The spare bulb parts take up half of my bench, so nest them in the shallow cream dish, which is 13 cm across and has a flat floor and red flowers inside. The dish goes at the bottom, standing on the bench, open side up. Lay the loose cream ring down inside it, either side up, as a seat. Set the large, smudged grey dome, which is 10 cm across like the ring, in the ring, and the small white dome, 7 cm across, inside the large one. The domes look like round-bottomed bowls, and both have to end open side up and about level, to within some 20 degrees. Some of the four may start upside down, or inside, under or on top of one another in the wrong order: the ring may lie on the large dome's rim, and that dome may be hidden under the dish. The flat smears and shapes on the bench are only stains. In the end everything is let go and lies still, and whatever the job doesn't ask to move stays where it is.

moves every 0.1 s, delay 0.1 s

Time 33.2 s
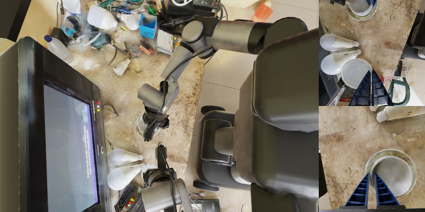C576 R499750282499596473405508531012e538662349 L502722233491598517600508503002e531643165

hold
R500495500
R500490500
R500478510 L499502508
R499469520 L499504515e488501511
R501472541 L497508534e477510526
R504479556 L495512548
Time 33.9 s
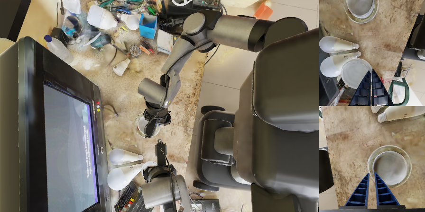C576 R501742287500596472405508530012e540658356 L501724238491598516600508504002e528644169

R508484567 L495513558
R509485566 L495513558
R508485566 L495513559e475510553
R508485566e534480534 L495514558e477504555
R508485566e535480529 L494513556
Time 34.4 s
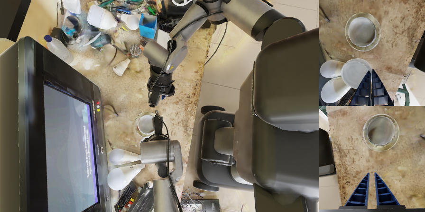C576 R505733318499596472405508530012e553647377 L498731265491598516600508504002e516654192

R509485566 L495513556
R507488552 L497510544
R504491539 L498507531e494494532
R502496519 L498504514e495492515
R499498509 L499501505
